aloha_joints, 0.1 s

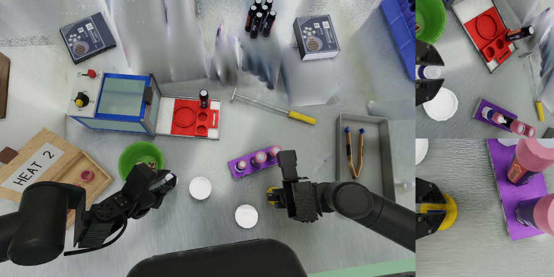R joints 6 -67 33 -135 -119 35 -72, 193 -232 19, 7 0 -100, 4 -100 0, 14. L joints 112 98 81 -156 85 33 37, 255 104 157, 43 -46 -77, -72 -70 1, 21. Camera 176 -2 830, 27 -1 -96, -5 -100 0
[1.959, 1.705, 1.421, -2.726, 1.481, 0.584, 0.649, 0.19, 0.110, -1.172, 0.580, -2.351, -2.072, 0.606, -1.256, 0.13]

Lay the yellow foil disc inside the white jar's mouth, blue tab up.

[1.930, 1.790, 1.450, -2.674, 1.551, 0.593, 0.686, 0.12, 0.092, -1.177, 0.603, -2.353, -2.073, 0.594, -1.254, 0.02]
